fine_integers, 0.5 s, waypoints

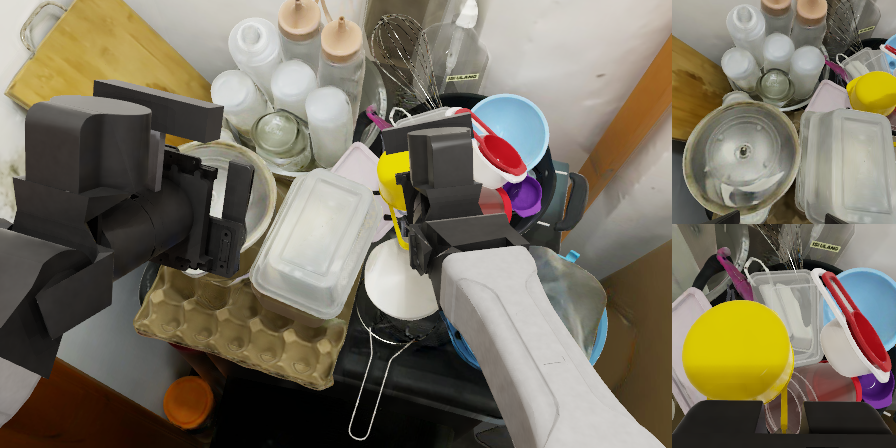R 486 -36 157, 73 6 -68, 31 -92 25, 2. L 332 199 283, 75 0 -67, -2 -100 -1, 73. Camera 125 -6 729, 48 15 -86, 28 -96 -1
48623,-3639,15691,27221,5904,12073,194,33184,19898,28304,-28635,309,-12803,7340

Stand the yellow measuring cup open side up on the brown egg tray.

47408,-3134,24595,28649,5228,13798,0,33180,19898,28294,-28638,311,-12798,7400
